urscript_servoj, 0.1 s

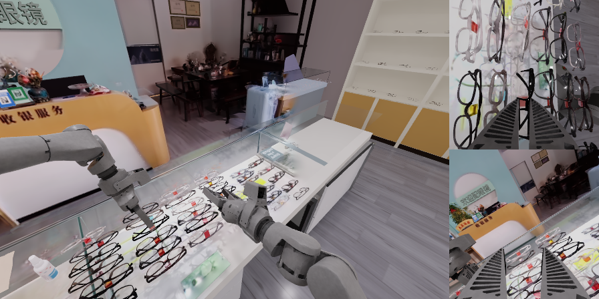R joints -72 -11 -17 -134 37 -37 -7, 513 54 173, 79 55 -27, 38 -79 -48, 73. L joints -30 64 100 -84 -45 50 -58, 480 310 38, -9 -34 -94, -73 -61 30, 17. Base. Camera 54 23 649, 84 0 -55, 0 -100 0
servoj([-1.2565, -0.1912, -0.2950, -2.3421, 0.6396, -0.6522, -0.1177]) # right
rq_move(99) # right
servoj([-0.5275, 1.1226, 1.7471, -1.4643, -0.7879, 0.8745, -1.0121]) # left
rq_move(218) # left
set_base([0.000, 0.000, 0.0000])

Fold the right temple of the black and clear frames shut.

rq_move(100) # right
servoj([-0.5179, 1.1177, 1.7471, -1.4560, -0.7903, 0.8664, -1.0058]) # left
rq_move(231) # left
